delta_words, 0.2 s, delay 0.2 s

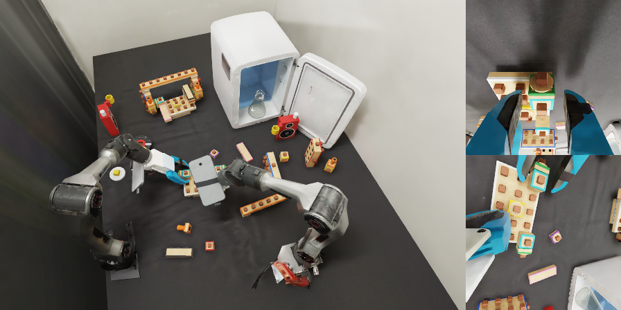R -74 975 440, -37 89 28, -32 -40 86, 0. L -174 971 490, 50 87 7, -15 0 99, 54. Camera 1030, 1 86 51, 100 -1 0

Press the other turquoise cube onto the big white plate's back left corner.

R left 3 up 5 away 2 tipaway 1 tipleft 1 L right 3 up 4 away 2 tipaway 1 tipright 1 open 1
